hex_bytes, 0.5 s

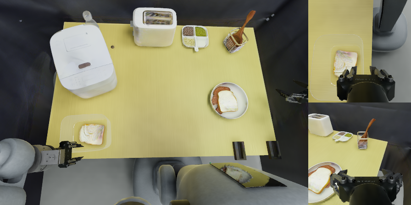R 650 681 278, -33 60 72, 91 -1 42, 102. L -259 736 -24, 25 97 5, 6 3 -100, 39. Camera 846, 6 96 26, 100 -6 0

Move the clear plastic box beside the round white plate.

80080080080080080000080880F8BD7FB7F77FAB8C
